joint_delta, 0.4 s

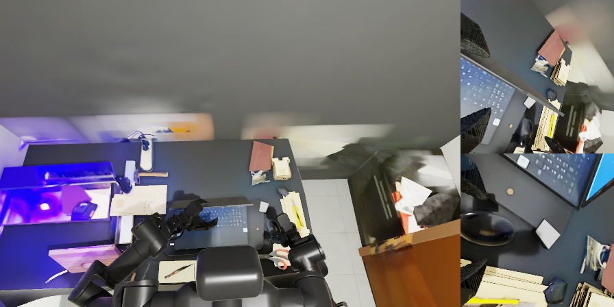R joints 23 -24 6 -122 -3 60 17, 309 -243 64, 43 20 -88, 43 -90 1, 86. L joints -3 49 -28 -136 31 53 -13, 366 59 233, 41 -62 -67, -85 -53 -2, 75. Camera 57 -10 1467, 43 -1 -90, -3 -100 0

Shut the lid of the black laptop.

R498609470539503504423501 L671533456507410357555499
